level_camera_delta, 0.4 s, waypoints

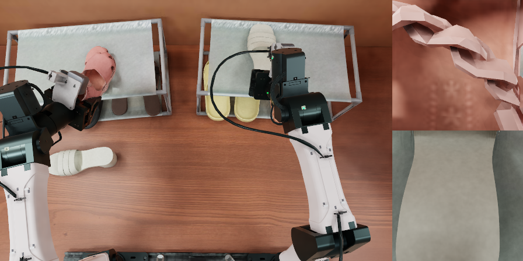R 193 682 340, 3 76 65, 100 0 -6, 72. L -271 660 284, 32 61 72, 89 7 -46, 53. Camera 969, 0 96 28, 100 0 0

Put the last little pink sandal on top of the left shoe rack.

R500500500500500500501 L438507535492467497487
